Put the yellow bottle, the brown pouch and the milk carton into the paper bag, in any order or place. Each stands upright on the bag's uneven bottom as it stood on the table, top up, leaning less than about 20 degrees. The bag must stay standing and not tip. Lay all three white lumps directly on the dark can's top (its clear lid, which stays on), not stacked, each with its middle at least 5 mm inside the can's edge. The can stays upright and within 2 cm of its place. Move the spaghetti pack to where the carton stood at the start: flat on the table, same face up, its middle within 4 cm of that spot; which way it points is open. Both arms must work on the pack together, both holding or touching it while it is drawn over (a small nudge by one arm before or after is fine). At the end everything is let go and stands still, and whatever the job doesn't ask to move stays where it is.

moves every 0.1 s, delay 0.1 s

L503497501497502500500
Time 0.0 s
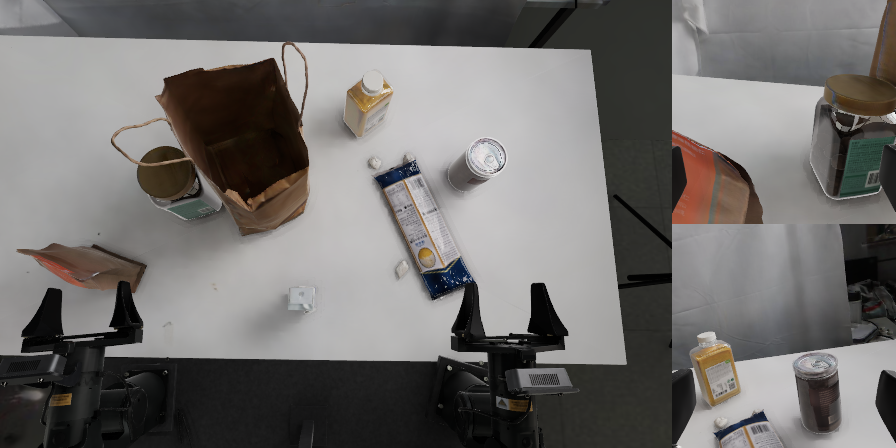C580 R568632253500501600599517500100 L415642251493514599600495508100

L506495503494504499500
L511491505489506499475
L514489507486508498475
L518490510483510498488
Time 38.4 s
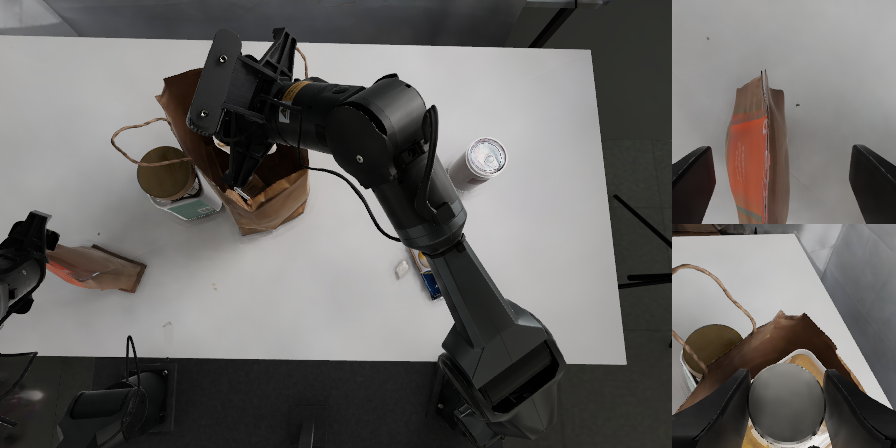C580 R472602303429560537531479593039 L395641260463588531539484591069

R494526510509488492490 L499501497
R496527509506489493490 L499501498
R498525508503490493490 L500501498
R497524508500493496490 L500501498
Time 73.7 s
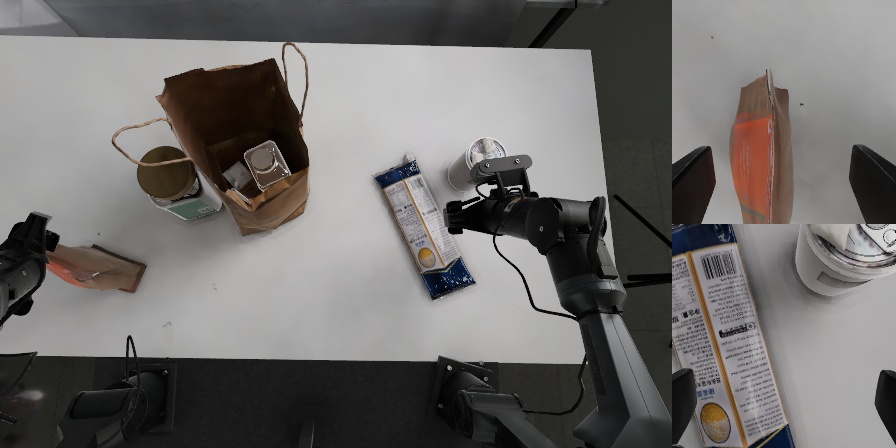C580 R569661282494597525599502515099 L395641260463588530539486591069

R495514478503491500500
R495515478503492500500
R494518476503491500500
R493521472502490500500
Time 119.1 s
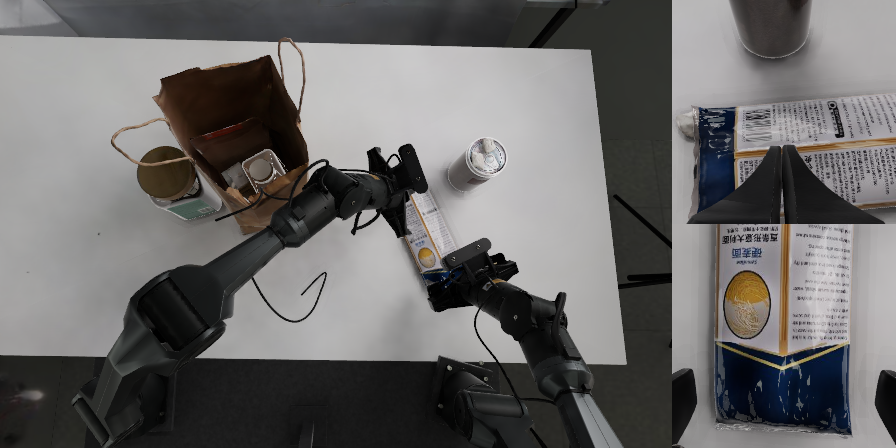C580 R564678258488596527591501540099 L545670297563575519530499405000

L508510498
L508510498499500498500
L507508498
L505506499
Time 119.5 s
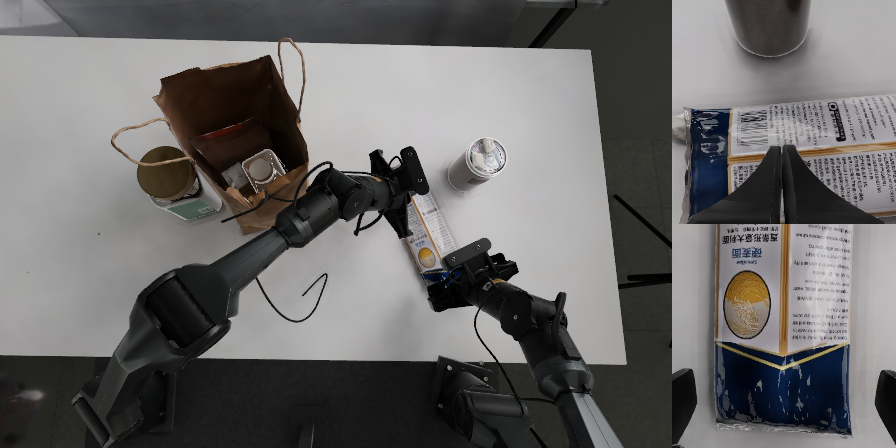C580 R564678258488596527591501540099 L546673297564574519530498405000

L504503499
L503502499
L503502499
L503502499
L503502499
L503502499
L503503499
R500506501498500505500 L503504500
R500512501496500510500 L504504500
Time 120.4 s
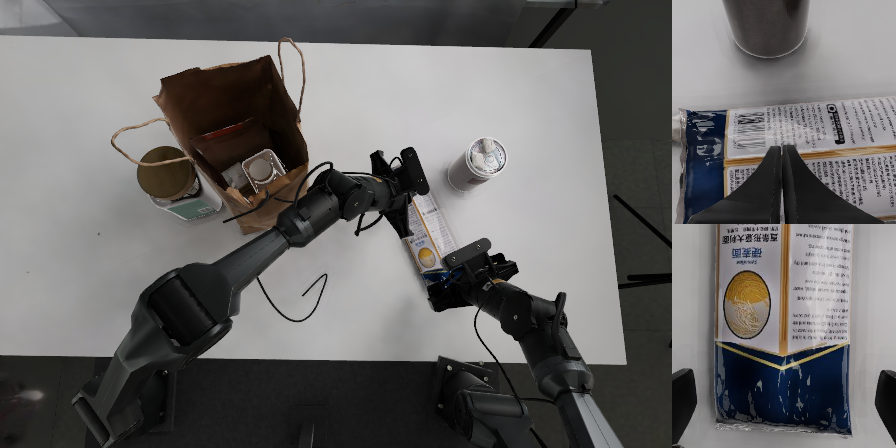C580 R564678258487596526591501541099 L546673297564574519530498405000

R500514501495500512500 L503507500
R499513501495500511500 L503510499
R497509500497500507500 L502512499
R494506499498499504500 L502515498
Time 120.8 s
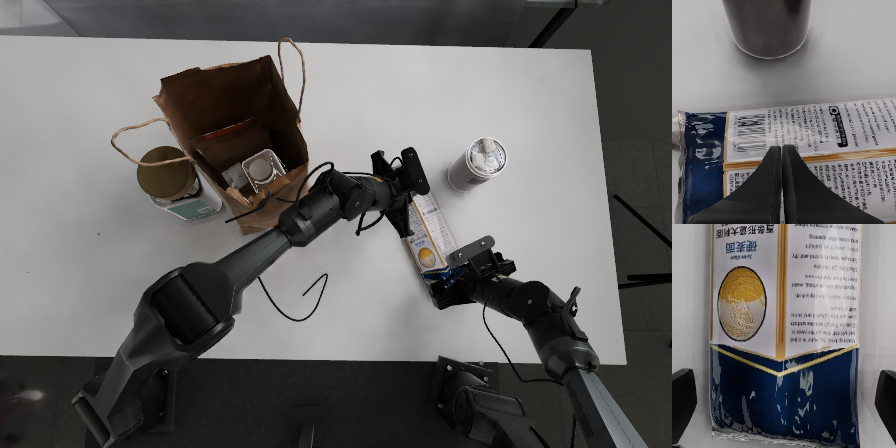C580 R565682258478595523591512540099 L547674297565574519530498405000

R492503498 L501517498
R491503497500500501500 L500518498
R493506496501500497500 L500518497
R495508497502501494500 L500517498
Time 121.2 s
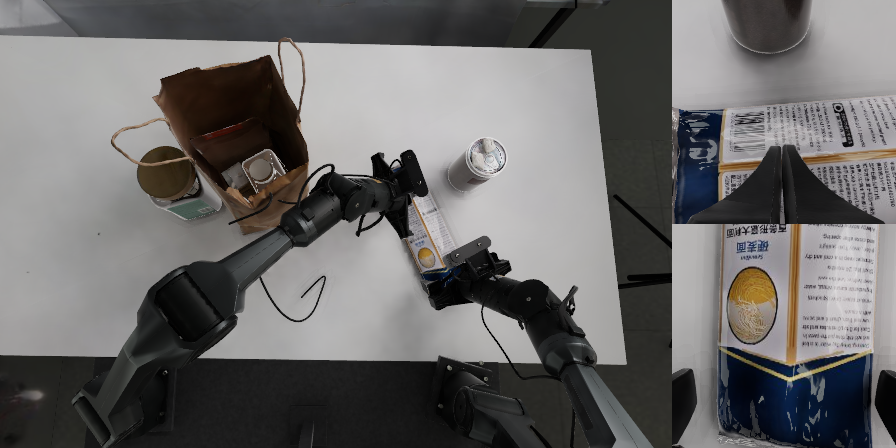C580 R562684257476595522590513542099 L547678297565573519530498405000

R497507498501502495500 L500513498
R500507498502501494500 L500512498
R502508498502500492500 L499513498
R502507498502500494500 L499512498
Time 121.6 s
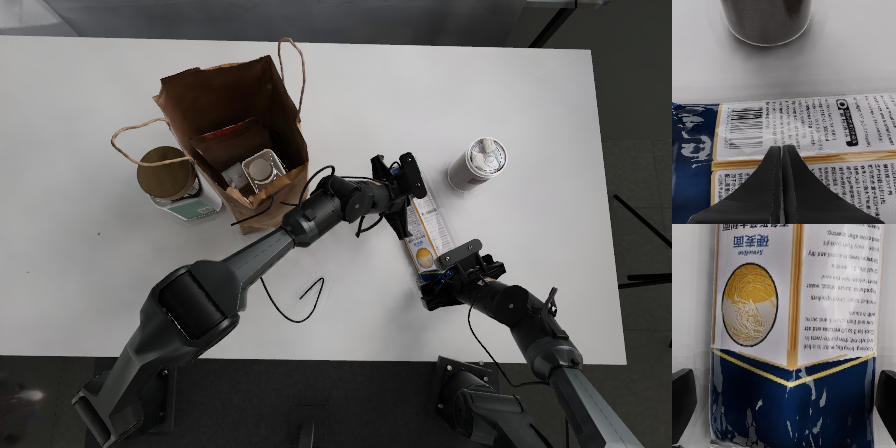C580 R562686257483595525591505541099 L548680297565573519530498405000

R504504500501501496500 L499513497
R505502501 L499514498
R503501501500500499494 L499511498
R502501501500500500494 L499509498
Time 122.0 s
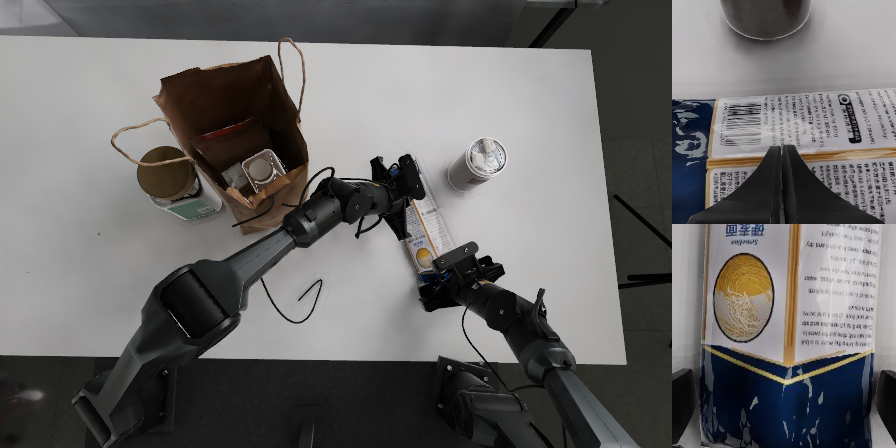C580 R563687257486596526591502541096 L548682297566573519530498405000

R502501501500500500488 L499509498
R502501500500500499488 L499509498
R501501500500500500488 L499509498
R501501500500500500494 L499509497
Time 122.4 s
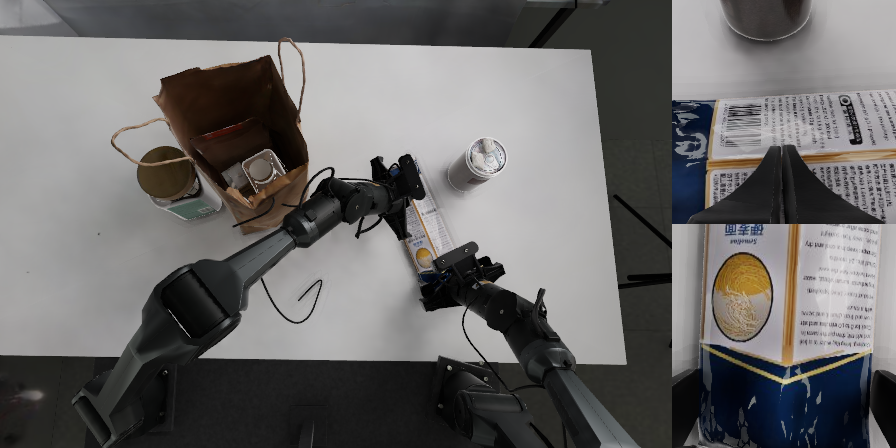C580 R563687257487596526591502541093 L548682297566573519530498405000

R501501500500500500494 L499509497
R501501500500500500494 L499509497
R501501500500500500504 L498509497
L498509497
L498509497
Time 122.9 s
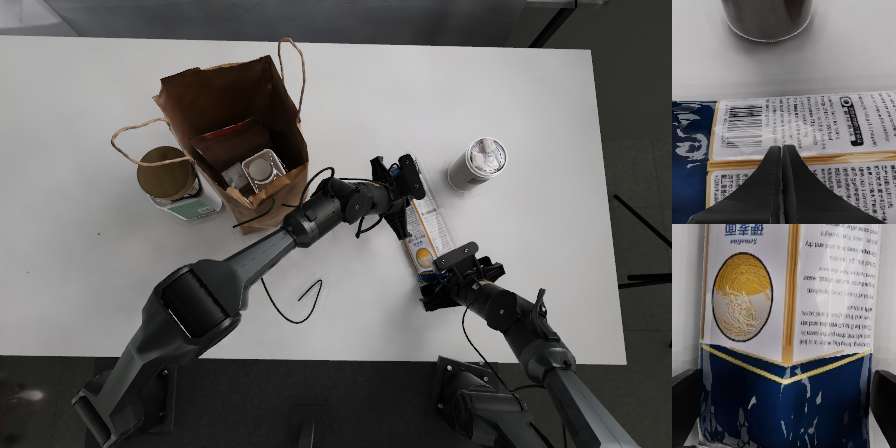C580 R563687257486596526591502541093 L548682297566573520531498405000

L498509497
L498509497
L498509497
L498509497
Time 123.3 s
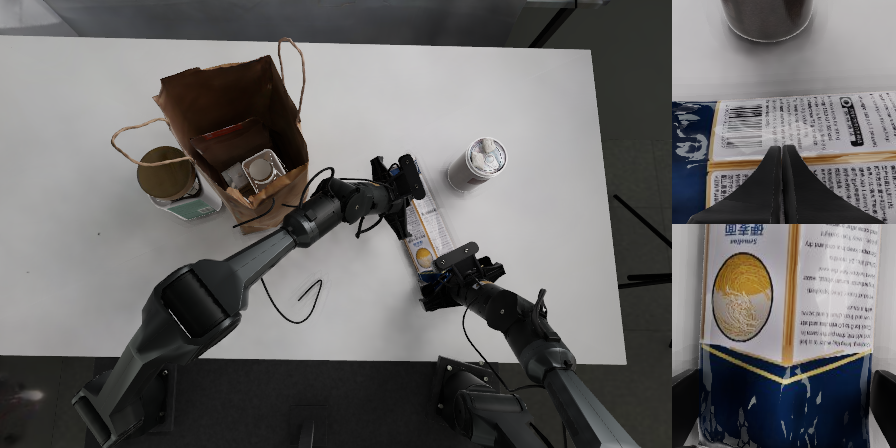C580 R563687257486595526591502541093 L548682297566573520531498405000

R499500498 L496513495
R497499496 L495516493499501502500
R497498492500497499500 L490517486499501504500
R497498487500494499500 L485519479497500506500
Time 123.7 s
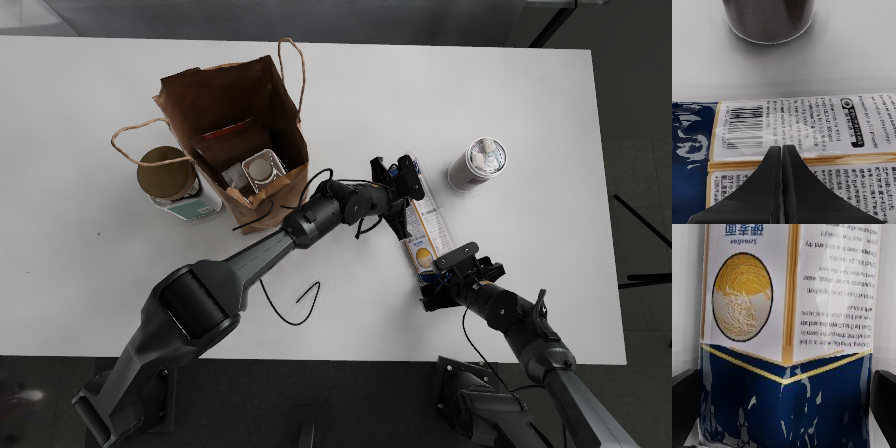C580 R563687257487595527591501541093 L548682297567571522531499405000

R495498482500488500500 L476519470496499509500
R493498479500484500500 L470518464495498510500
R489498479500481500500 L465518461494498511500
R486498478499481501500 L463517460494498512500
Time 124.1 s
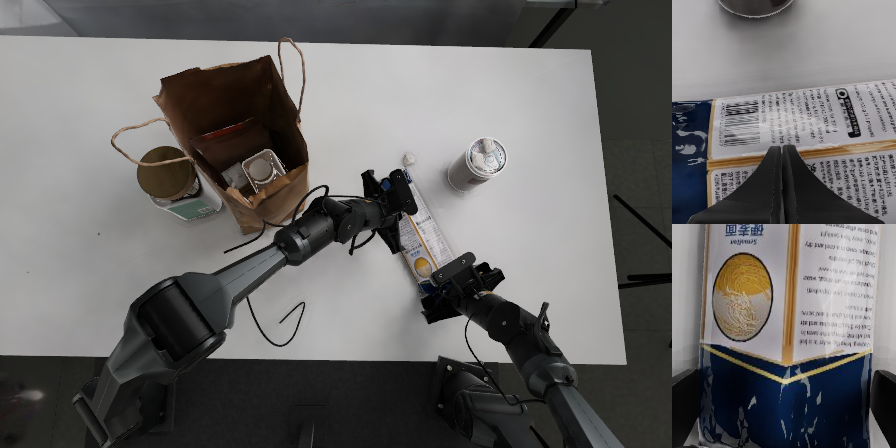C580 R562687252485595527585499552093 L541682289562574523535500406000

R486498481499482501500 L467517464494498511500
R483498482498482501500 L465517464494498511500
R480498482498481501500 L463517464494497512500
R480498483498482501500 L464517466493497511500
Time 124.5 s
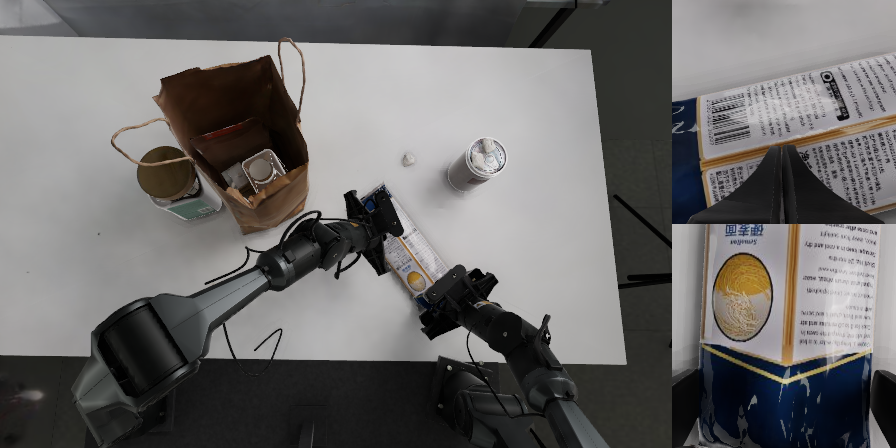C580 R559686247481595524576499565093 L532682279556579523539500408000

R477498484498481501500 L462516466493497511500
R474498484498480501500 L459515466493497512500
R475498485498481502500 L462515468493497512500
R473498486498481502500 L460515468493496512500
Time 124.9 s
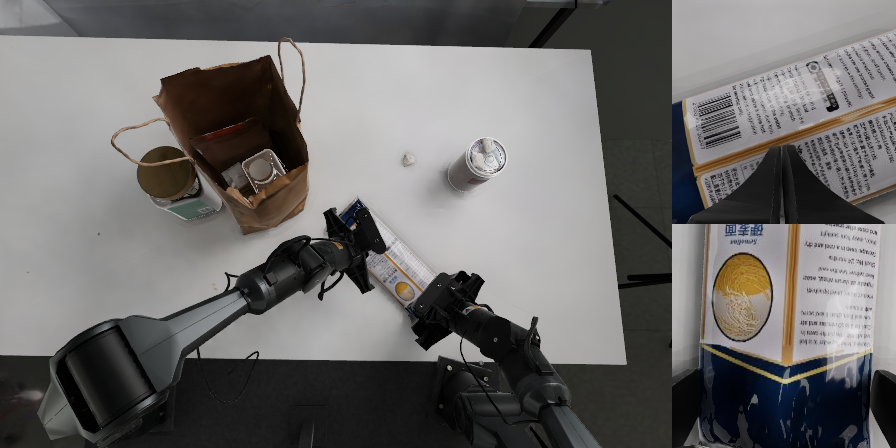C580 R554686244478595521565498576093 L522682271550584523544499410000

R469498486498480501500 L456515468493495512500
R470498487498482501500 L458515470493496512500
R468498489498482501500 L456515471493495512500
R466498492499481501500 L453514472493494512500
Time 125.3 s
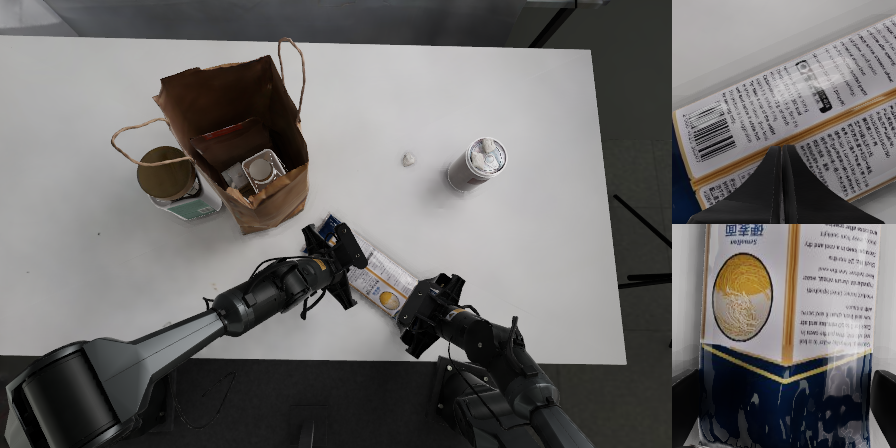C580 R546686242475595517554499584093 L512682264543587522549498413000

R467497493498482501500 L455514473493494512500
R465497494498483500500 L453514475493494512500
R462497495498483500500 L450514475492493513500
R464497496499484500500 L452514477492493512500
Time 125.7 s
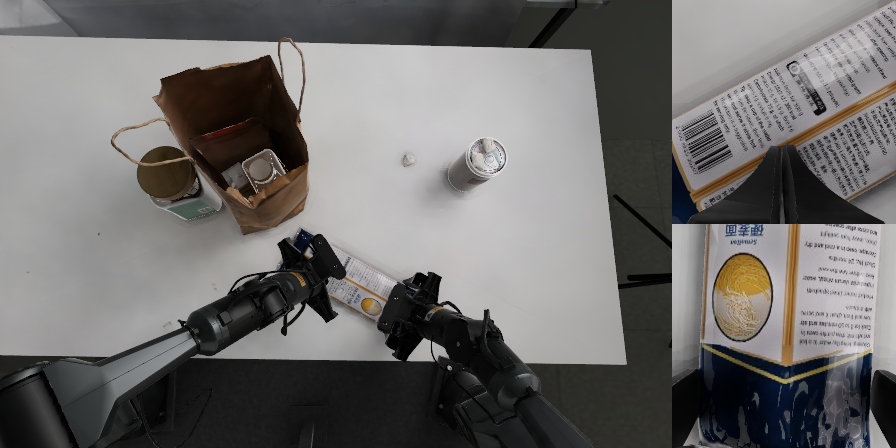C580 R537686241473595513542500591093 L501682259536591521555498417000

R500500500500500500500 L500500500500500500505
R500500500500500500500 L500500500500500500505
R504500499 L504500502500501500505
R500500497 L500501500500501501505
